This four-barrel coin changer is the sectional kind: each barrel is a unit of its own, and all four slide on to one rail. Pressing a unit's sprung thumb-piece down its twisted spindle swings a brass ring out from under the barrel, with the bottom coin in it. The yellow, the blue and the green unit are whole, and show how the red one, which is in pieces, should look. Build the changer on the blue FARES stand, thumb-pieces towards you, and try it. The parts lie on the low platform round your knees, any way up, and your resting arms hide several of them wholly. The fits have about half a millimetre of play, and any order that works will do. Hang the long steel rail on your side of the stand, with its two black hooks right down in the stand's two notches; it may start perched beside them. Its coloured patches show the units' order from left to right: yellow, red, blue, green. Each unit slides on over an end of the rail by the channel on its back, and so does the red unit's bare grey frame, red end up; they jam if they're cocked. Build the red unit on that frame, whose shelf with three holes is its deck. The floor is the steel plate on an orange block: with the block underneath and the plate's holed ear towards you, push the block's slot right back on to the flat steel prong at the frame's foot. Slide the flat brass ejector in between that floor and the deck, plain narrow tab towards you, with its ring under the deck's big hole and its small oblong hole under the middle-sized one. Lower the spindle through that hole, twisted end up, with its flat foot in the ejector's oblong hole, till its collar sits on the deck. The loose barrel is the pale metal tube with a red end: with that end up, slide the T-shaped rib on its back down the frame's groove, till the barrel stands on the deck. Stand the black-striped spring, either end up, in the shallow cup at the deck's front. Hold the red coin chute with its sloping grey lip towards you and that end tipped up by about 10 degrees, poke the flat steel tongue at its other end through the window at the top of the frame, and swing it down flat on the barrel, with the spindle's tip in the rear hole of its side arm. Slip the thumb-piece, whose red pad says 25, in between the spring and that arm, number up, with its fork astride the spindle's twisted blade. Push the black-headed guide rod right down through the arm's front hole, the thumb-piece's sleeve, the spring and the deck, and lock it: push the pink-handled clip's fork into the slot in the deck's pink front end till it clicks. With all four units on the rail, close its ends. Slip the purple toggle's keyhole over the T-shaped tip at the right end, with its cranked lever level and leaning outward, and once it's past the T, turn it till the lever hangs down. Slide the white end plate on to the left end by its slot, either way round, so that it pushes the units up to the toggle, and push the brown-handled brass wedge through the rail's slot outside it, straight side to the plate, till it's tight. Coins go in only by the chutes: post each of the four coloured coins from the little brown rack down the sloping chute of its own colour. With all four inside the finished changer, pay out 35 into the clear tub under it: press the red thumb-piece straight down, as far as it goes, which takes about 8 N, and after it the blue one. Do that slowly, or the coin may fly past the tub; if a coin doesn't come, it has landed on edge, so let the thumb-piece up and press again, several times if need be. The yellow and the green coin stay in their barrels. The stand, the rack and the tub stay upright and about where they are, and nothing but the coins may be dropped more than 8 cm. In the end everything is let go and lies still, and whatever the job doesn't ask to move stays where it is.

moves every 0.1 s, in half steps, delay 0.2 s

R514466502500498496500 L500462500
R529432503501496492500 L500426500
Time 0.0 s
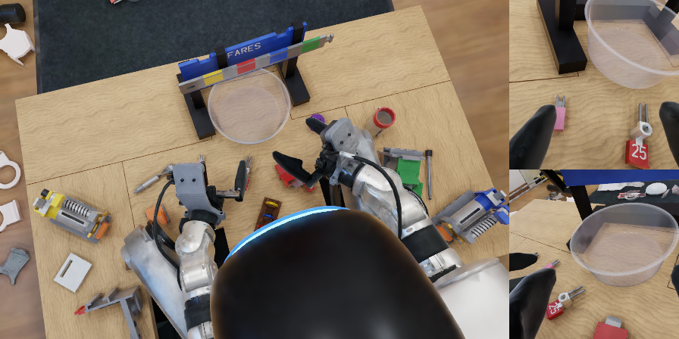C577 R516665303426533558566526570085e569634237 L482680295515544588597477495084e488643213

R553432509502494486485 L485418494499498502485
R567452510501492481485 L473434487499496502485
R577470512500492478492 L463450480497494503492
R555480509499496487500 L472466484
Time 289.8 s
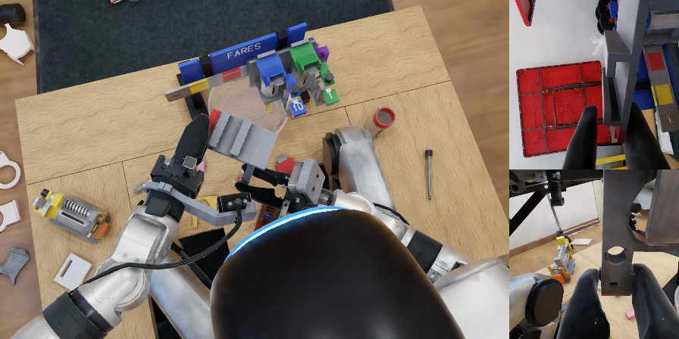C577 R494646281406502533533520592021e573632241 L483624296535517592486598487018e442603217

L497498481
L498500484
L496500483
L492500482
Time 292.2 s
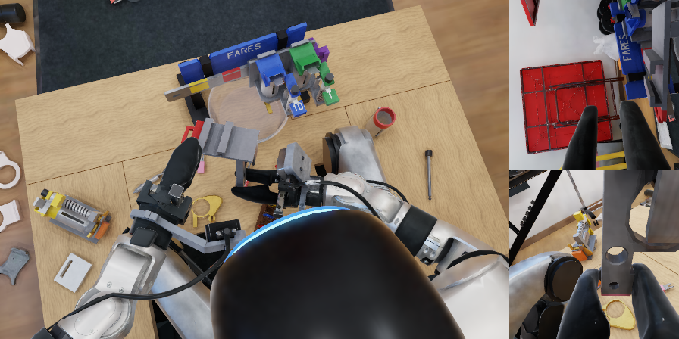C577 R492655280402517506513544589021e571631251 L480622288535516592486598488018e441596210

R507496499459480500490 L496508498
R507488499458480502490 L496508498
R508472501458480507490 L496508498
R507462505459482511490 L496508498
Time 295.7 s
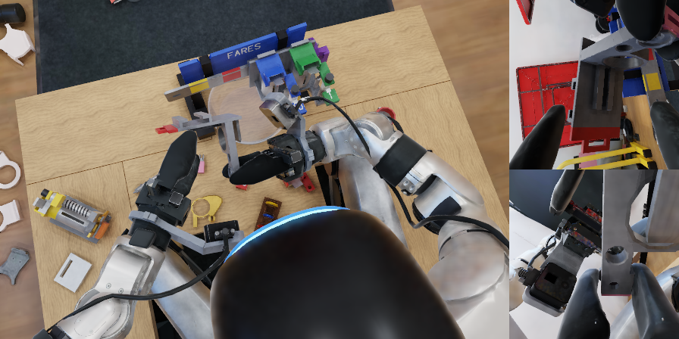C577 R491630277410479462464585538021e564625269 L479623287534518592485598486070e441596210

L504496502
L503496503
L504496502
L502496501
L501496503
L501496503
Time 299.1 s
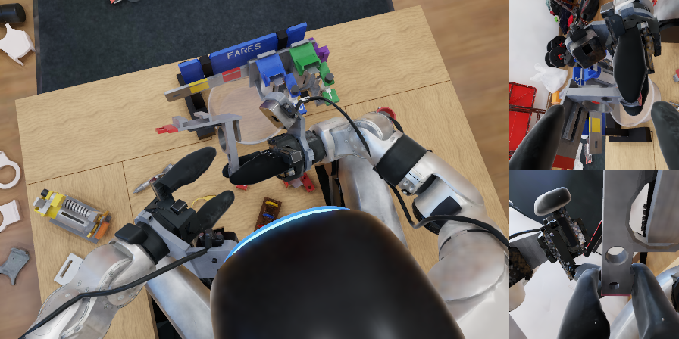C577 R491630277410479462464585539021e564625269 L489623278559537572523578441070e442592207

L506512502455484445500e499532502
L508508501455484441500e500534500
L509502499455486436500e502534496
L510496497456488432500e504532495
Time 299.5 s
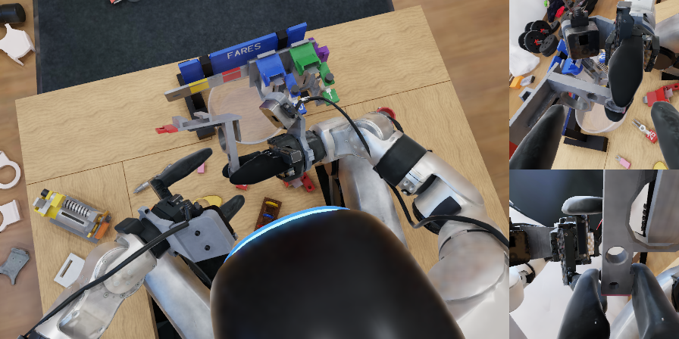C577 R491630277410479462464585539021e564625269 L490627278565535567554541426070e442598207

L508490497458488433500e506532492
L506484496464490435500e506530490
L503480497469492438500e507528488
L499478497475494444500e506522490
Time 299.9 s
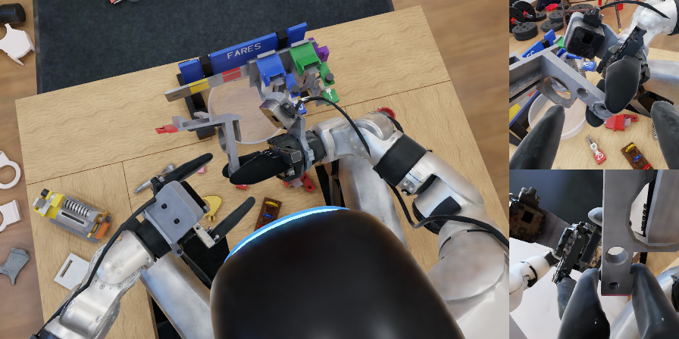C577 R491630277410479462464585539021e564625269 L492627277572525565567501426070e443604206

L498478499480494453500e506518490
L498480499485496463500e506514492
L498486499493498475500e504510495
L501492498496500488500e502504496
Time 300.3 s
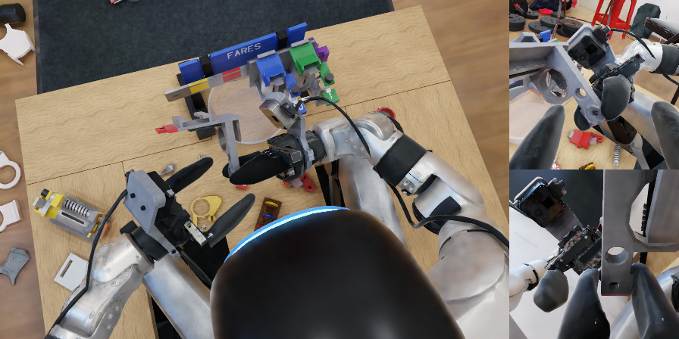C577 R491630277410479462464585539021e564625269 L491624277574511566566469431070e444607204

L501494498
L503496499
L503496497
L503498497
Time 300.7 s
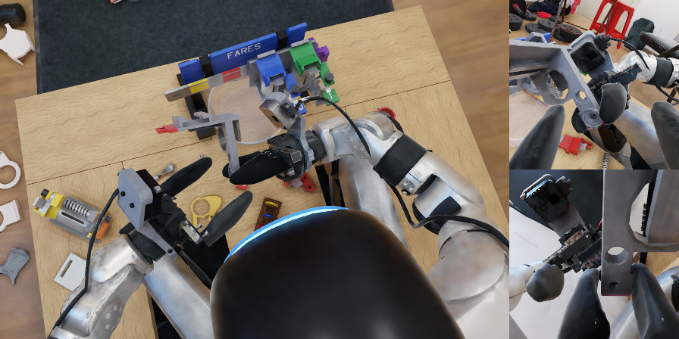C577 R491630277410479462464585539021e564625269 L491623277574509566565466432070e444608204

L503498499
L504498500
L503498499
L503498499
L503498497
L503498497
L503496497
L504496500
L505496498
L505496498
L503498497
L505498498
L505498498
L505496498
L505496498
L505496498
L505496498
L505496498
L503498497
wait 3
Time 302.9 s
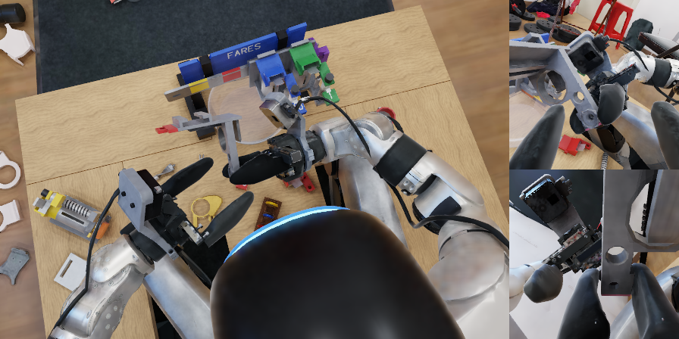C577 R491630277410479462464585539021e564625269 L492623277574508566564465432070e445611204

L499500502501498498500e502504501
L499500508500496489500e507520499
L496502516496490477500e514542497
L488508525490484466500e526560495
L484512528485480457500e535570493
L479514530484476450500e546576493
L478520528483476446500e558574491
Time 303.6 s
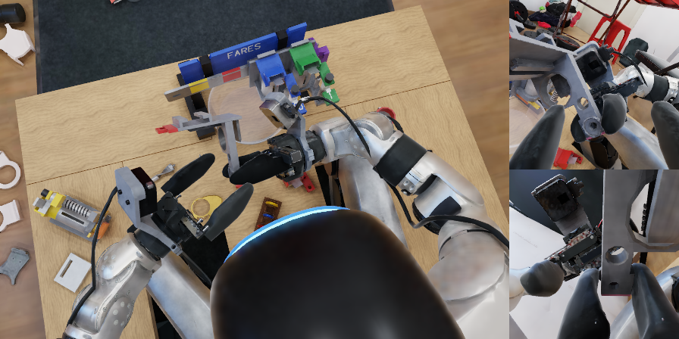C577 R491630277410479462464585539021e564625269 L491624281568494573560447440070e450620203

L477522525482478443500e563568493
L479526520481480445500e565558494
L483526515483484452500e561546495
L490522509485488462500e549534496
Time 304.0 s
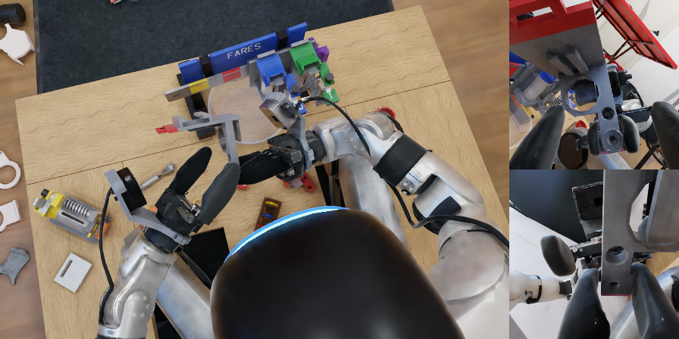C577 R491630277410479462464585539021e564625269 L487626285554481582547426452070e459630202

L496516505491494475500e533520498
L502510501495498487500e516508498
L505506498498502495500
L508504497
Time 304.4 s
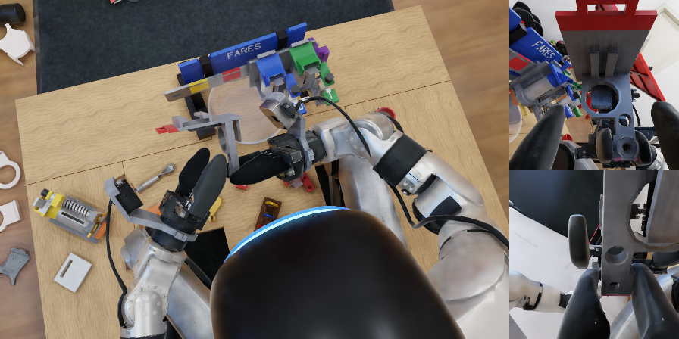C577 R491630277410479462464585539021e564625269 L485629286545478587537416460070e466635201

L508502497
L510502497
L510502497
L510502497
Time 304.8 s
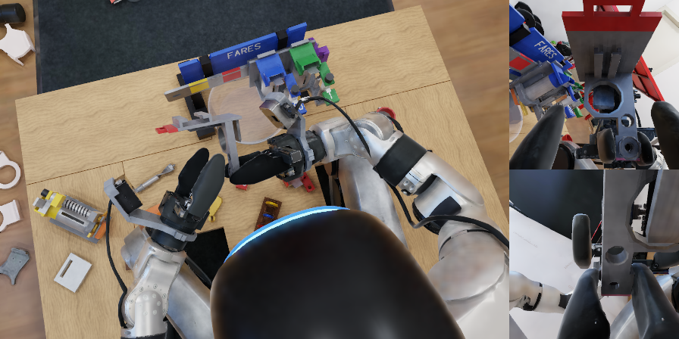C577 R491630277410479462464585539021e564625269 L485629286545478587537416460070e466635201

L510502497
L510502497
L507502499
L505500498
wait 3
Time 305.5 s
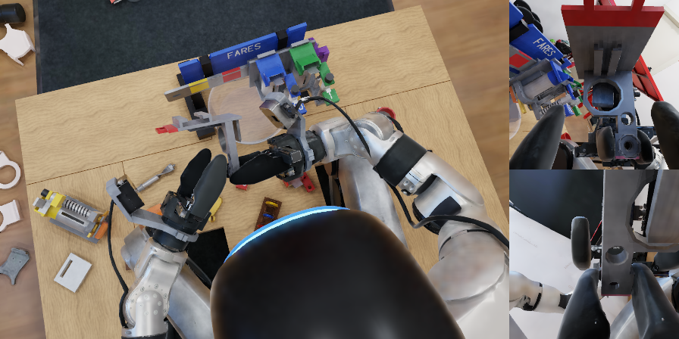C577 R491630277410479462464585539021e564625269 L486630286545478586535416460070e466636202

hold
L508492512501500498500
L513486521502498496500
L515484526
L508490516
L507492514
L507492514
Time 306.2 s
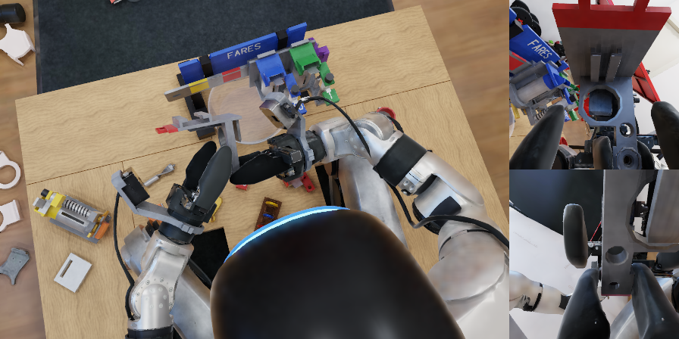C577 R491630277410479462464585539021e564625269 L488628290544477587534415460070e467637205

L508492516
L508494518
L506496518
L506498518
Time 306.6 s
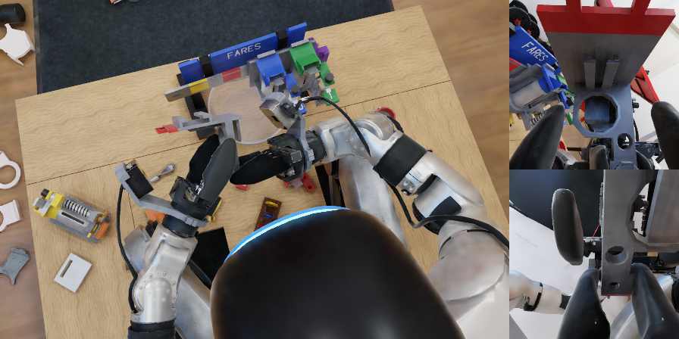C577 R491630277410479462464585539021e564625269 L489626292544476586534415459070e468638207

L504500512
L501500507
L500502504
L500500504
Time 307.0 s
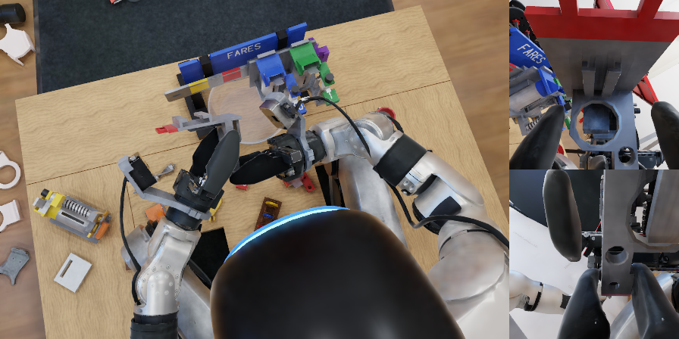C577 R491630277410479462464585539021e564625269 L490626293544476586533415460070e468638208

L500500504
hold
hold
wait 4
L500500500500498500460
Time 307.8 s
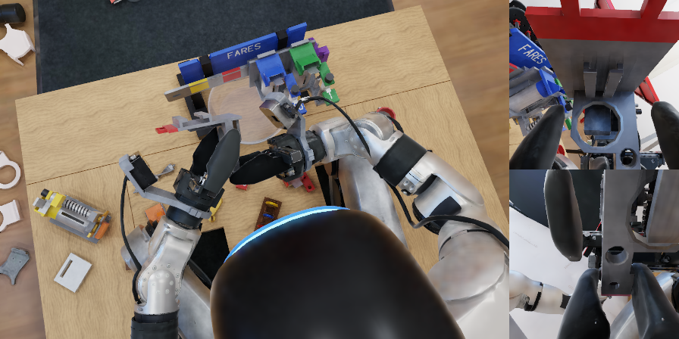C577 R491630277410479462464585539021e564625269 L490626294544476587534415460070e468638209

L500500500500498500460
L500500500500500500460
L501498498502502501460
L501498498502502501460
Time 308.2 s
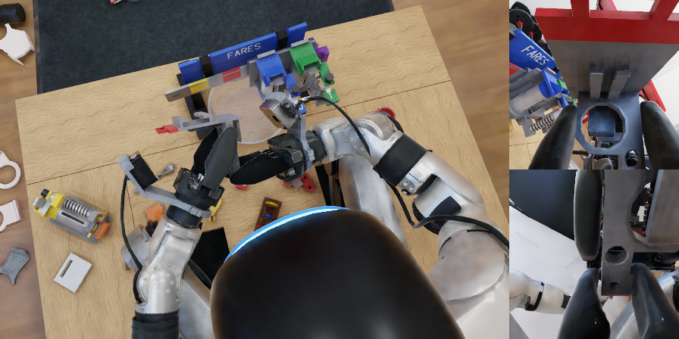C577 R491630277410479461463585538021e564625269 L490627294543477587535415460049e468638209

L501498498502500501460
L501496498
L502496496
L502498496
L502496496
L501496498
L502496496
L502498496
L501496498
L501496498
L502498496
L502496496
L501496498
L501496498
L502498496
L502496496
L501496498
L501496498
L502496496
L502498496
L501496498
L501496498
L502498496
L502498496
L501496498
L501496498
R500500500500500500516 L502496496
R501500498500500500516 L502496496
R501498498500500500513 L503496497
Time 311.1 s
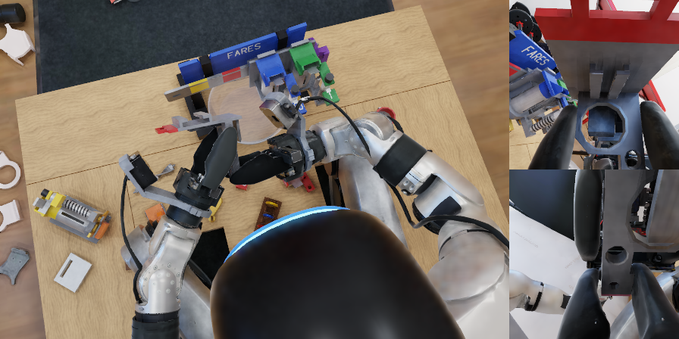C577 R491630277410480462464585539028e564625269 L490627294543477587535415461050e468638209

R501496498 L503496497
R501496498 L502494496
R502498496 L501494498
R502498496 L501494498
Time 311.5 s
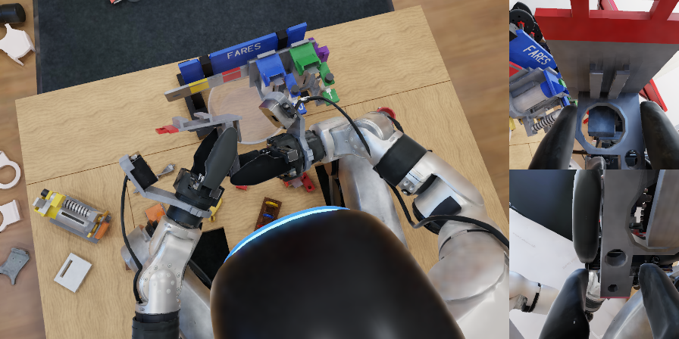C577 R491630278410480462465585539036e564625269 L490627294543478587536415461050e468638209

R516500504 L501494498
R527502509 L501494498
R532506511 L501494498
R521506506 L501494498
R517504505 L501494498
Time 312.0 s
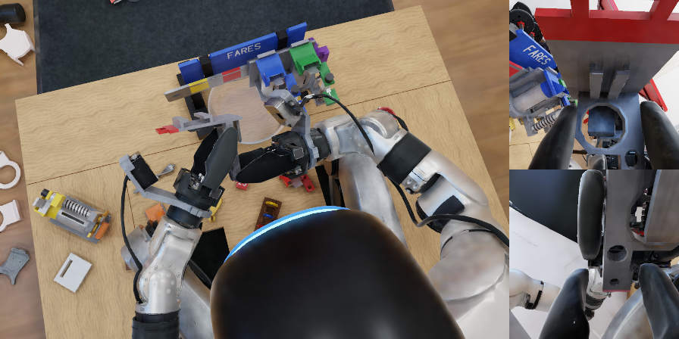C577 R494630279410480462464585539036e565624269 L490627294543478587536415461050e468638209

R517504505 L501496498
R519506506
R519506506
R517506505
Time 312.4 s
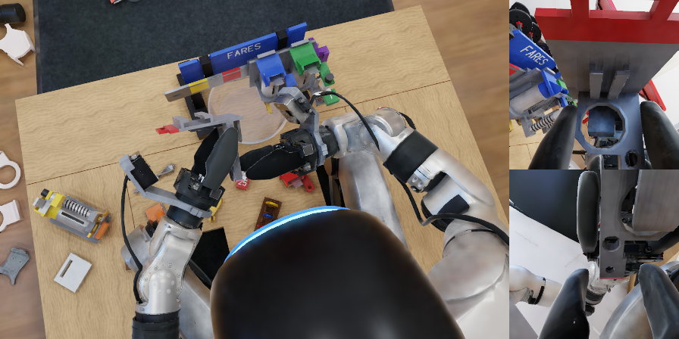C577 R496631280410479462464585539036e567624269 L490626294544477587535416460050e468638209

R517506505
R514504503
R508504501
R505502498
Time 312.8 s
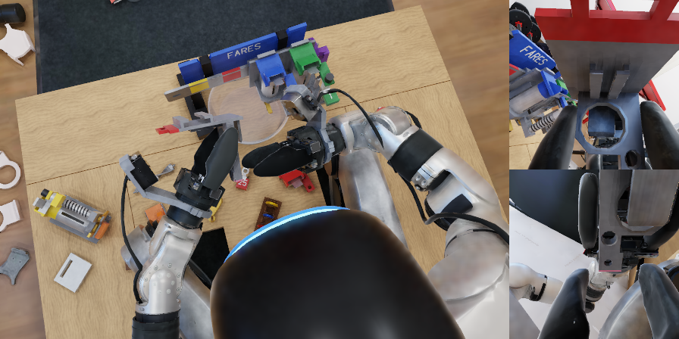C577 R499631281410479462464585539036e568623270 L490626294544477587535416460050e468638209

R505502498
R503502497
hold
hold
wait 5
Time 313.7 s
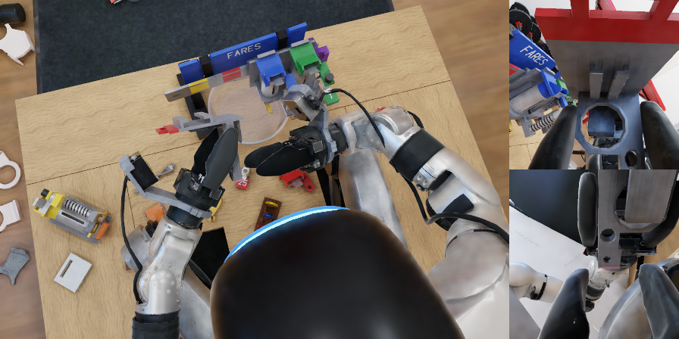C577 R499632281410479462464585539036e568623269 L490626294544477587535416460050e468638209

hold
R498502499514494497540 L490522509489496511490
R496506500529492492540 L482544518481492520490
R493508501539490488535 L470560525473488528490
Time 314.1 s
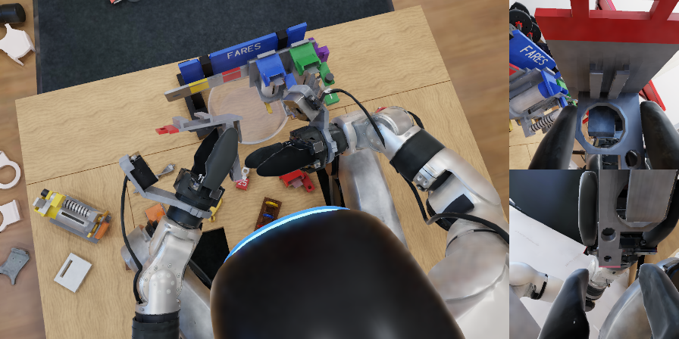C577 R499632281410482460464583542059e568622271 L489628294543480588538415462050e467638209

R495508502539488488516 L464566524472486532490
R494508504541488489506 L459566520472484532490
R496510505541490489500 L456564519472484532490
R497508507541490491500 L452562517472484532490
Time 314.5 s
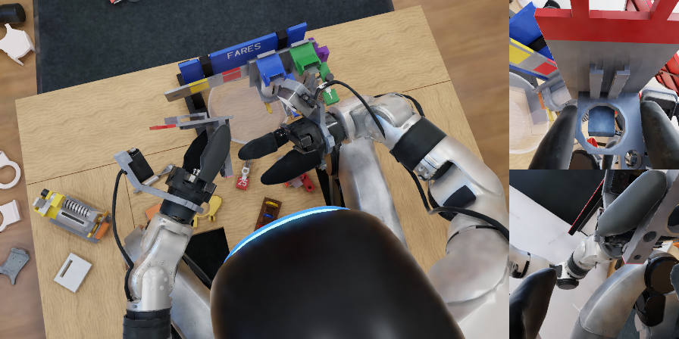C577 R499633281413499451466574559085e567619274 L483638298538502593555419479050e465636210

R498506510541490491500 L446562515472482532490
R497506514541490491500 L443560511472482532490
R498504514542490491500 L442558511472482532490
R499504519542492491500 L441554508472482532490
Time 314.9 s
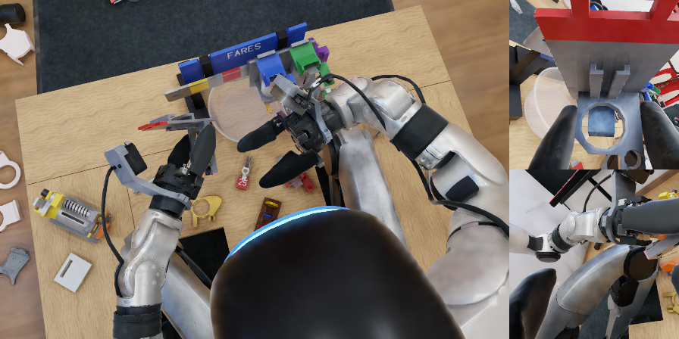C577 R499634283417517447466560573085e567616276 L475648300527523594570428498050e462635212

R500504522542492491500 L441554506474482532490
R498502525542494491500 L445552508474482532490
R499502530544496492500 L448550511473484534490
R496500535544498492500 L458544518474486537490
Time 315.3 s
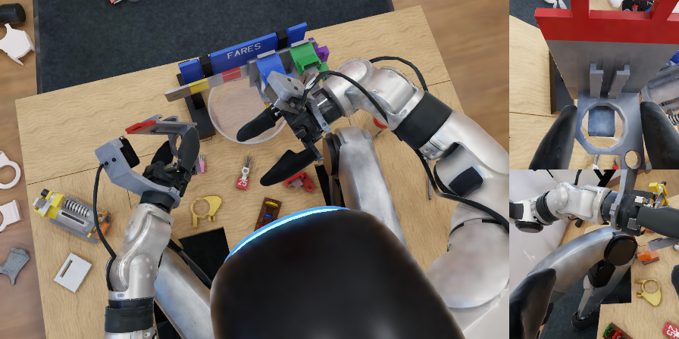C577 R499635286421534449465542584085e567612279 L466657301512541590581443515050e461634215

R495498539544500492500 L466542519474490537490
R494498545544506494500 L474536522475492540490
R495498550544510494500 L478532523475492540490
R493494555543514496500 L479522526478494543490
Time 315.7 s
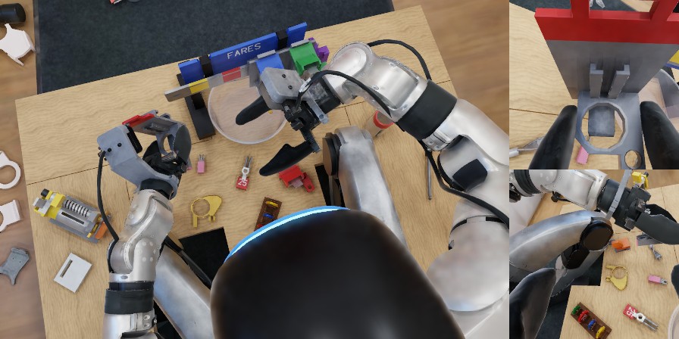C577 R498636292423548458466524591085e567609280 L462663304500554584589461525050e461633220

R490490561544516498500 L475516524480494544490
R489488563543516500500 L469508522484494545490
R491482565544518503500 L469502522486492546490
R492478562542518504500 L475498514492494531490
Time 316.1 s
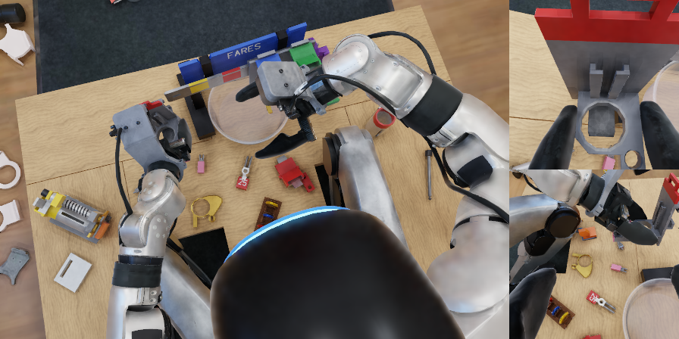C577 R497636300422558477474502596085e567607281 L460665308485561578594486530050e461632228

R495474554537516504500 L482498506495496517490
R496474546531512504500 L488494504499498508490
R498480532520508504500 L489494506500498506490
R497480529516506504500 L489492506
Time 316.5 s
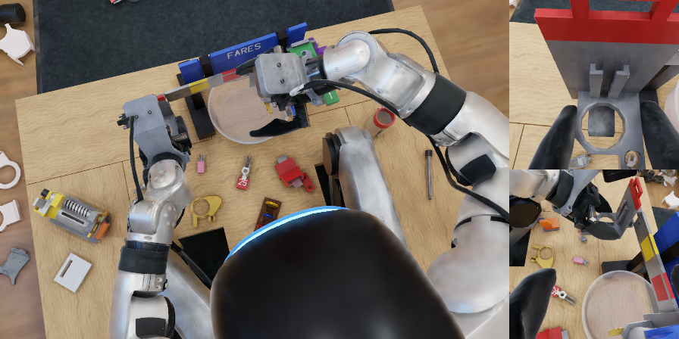C577 R497634308420561496481482597085e568606281 L458666309477562575595498531050e462632231

R498478527516508504500 L489490506502498505490
R497478529517508505500 L491490507502498505490
R498478527517508505500 L489490506502498505490
R498478527516508504500 L489490506502498505490
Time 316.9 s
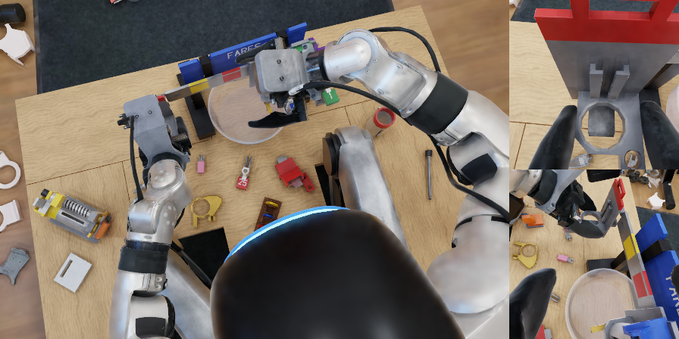C577 R497632311420560503484474595085e568606281 L458666309476563574595499531050e462631231

R498478525516506504500 L489490506502498505490
R499480523514506503500 L489490506502496505490
R499482519510504502500 L489490506502496505490
R498484514507504503500 L491492505
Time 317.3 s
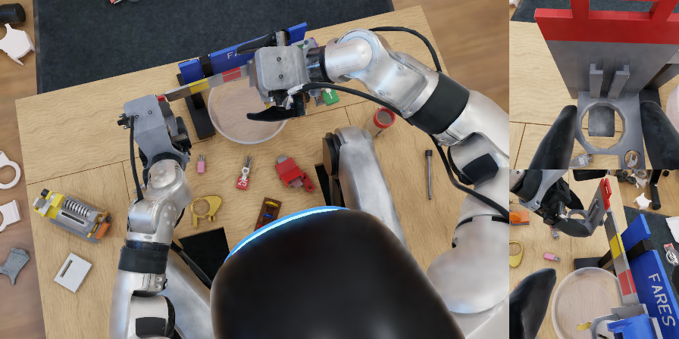C577 R496631314420559509487468594085e568606281 L458666309476562574595499531050e462631231

R499486513506504502500 L493492506
R500488511 L493492506
R502488512 L493492506
R502488512 L493494506
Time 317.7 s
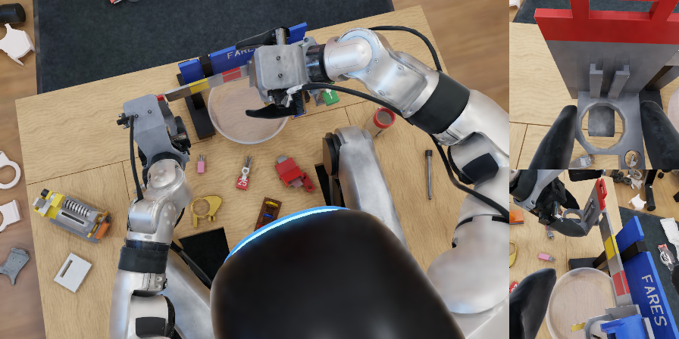C577 R496631314419558510487466593085e568606281 L457666309476562574595500532050e462631231

R502490512 L493492506
R500490511 L494494504
R500488511 L497496503
R500488511 L497496503
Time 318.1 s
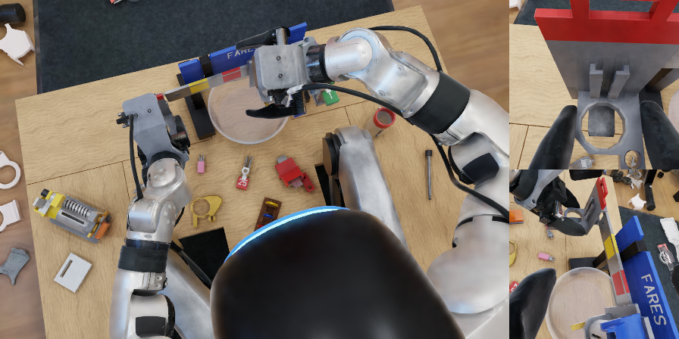C577 R496630314420558510487466593085e568606281 L457666309475562574595500532050e462631231

R500490511 L497494503
R500488511 L497496503
R500488511 L497496503
R500488511 L497494503
R500488511 L497494503
R500488511 L497496503
R501490509 L497496503
R501494507 L497496503
R500498504 L497494503
L497494503
L497496503
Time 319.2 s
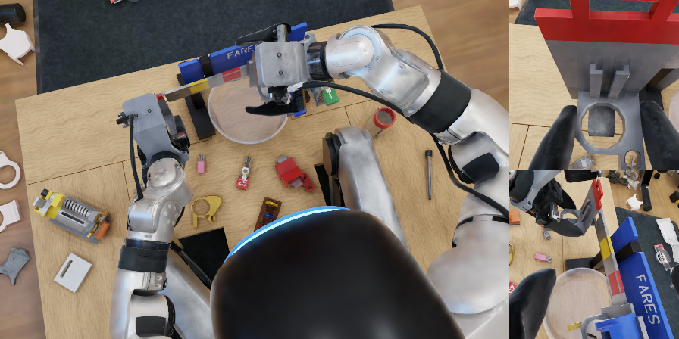C577 R496629315419558512489465593085e568605281 L457665309475562574595500532050e462631231

L497496503
L497496503
L497496503
L497496503
L497496501
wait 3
L504496502504498500490
L507494503508494501490
L507494503506494500490
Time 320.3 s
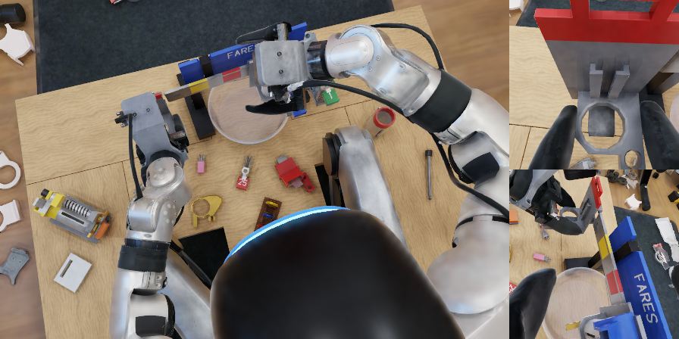C577 R496629316419558512489465593085e568605281 L457665310473561575594500533050e463632232

hold
hold
hold
hold
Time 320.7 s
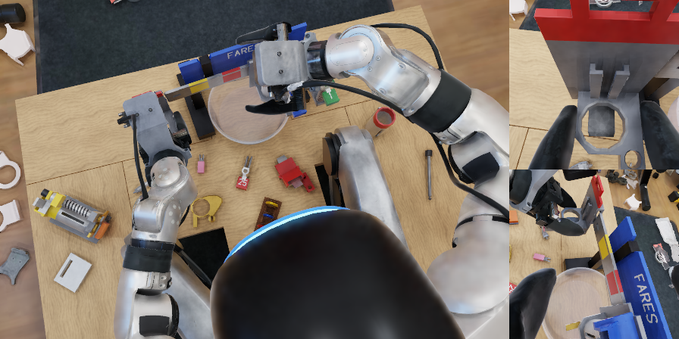C577 R496629316419558512489465593085e568605281 L457664310472559576594500535050e463632232

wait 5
L502500501
L503498503
L506498502
L507498503
L507496505
L508498506
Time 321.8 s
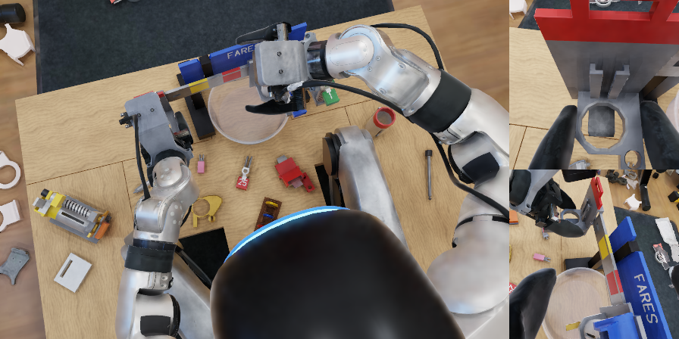C577 R496629316419558512489465593085e568605281 L458664310471559575593500536050e464632232

L510498506
L510498506
L509500504
L509500504
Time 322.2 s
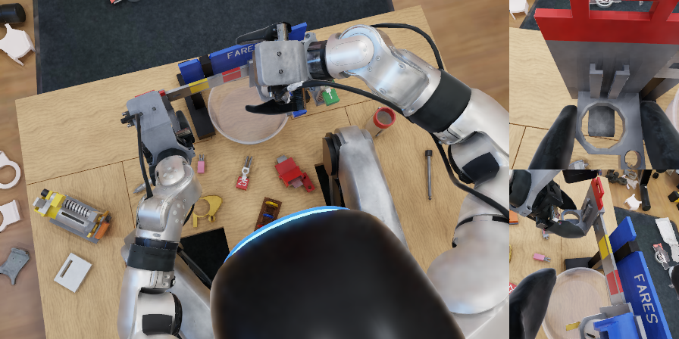C577 R496629316419558512489465593085e568605281 L459664311470559575593500537050e464632232

L509498504
L507498503
L507498503
L509500504
L507498503
L507498503
L507500503
L507498503
L507500503
L507500503
L507498503
L507498503
L507500503
L507498503
L507498503
L507500503
L507500503
L507498503
L507498503
L507498503
L507498503
L507498505
L507500503
L507500503
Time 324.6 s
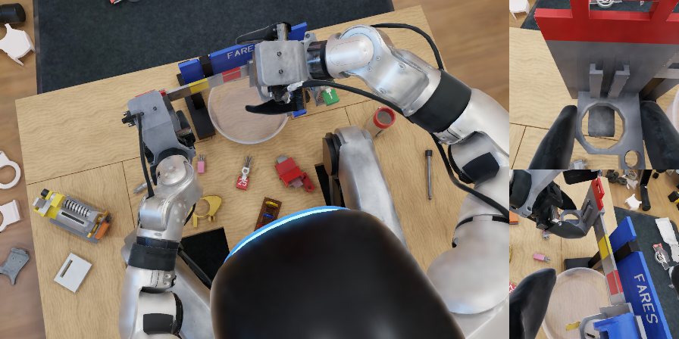C577 R496629316419558512489465593085e568605281 L459664311470559575593501537050e465632232

L507498503
L506502502
L506502502
L505502504
L504502506
L504498506
L499496502
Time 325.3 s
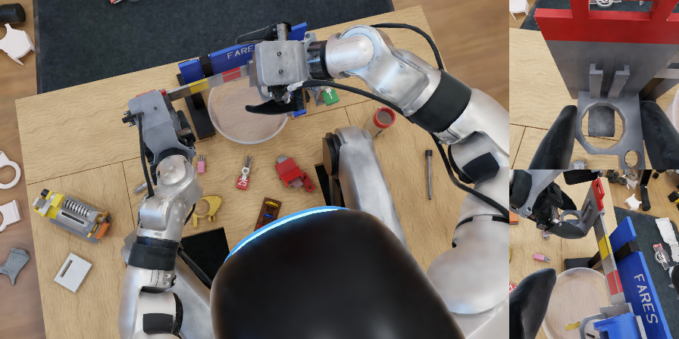C577 R496629316419558512489465593085e568605281 L459664311471559576594500535050e465632232

L494496498
L497494497
L497498497
L498500495
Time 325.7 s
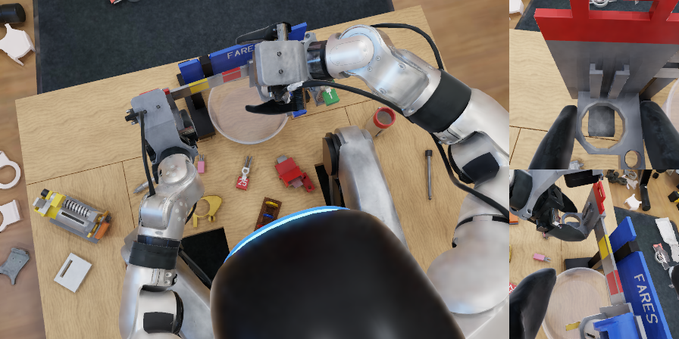C577 R496629316419558512489465593085e568605281 L460664311472559576594500535050e465632233

L496504498
L496506500
L496504500
L496502500
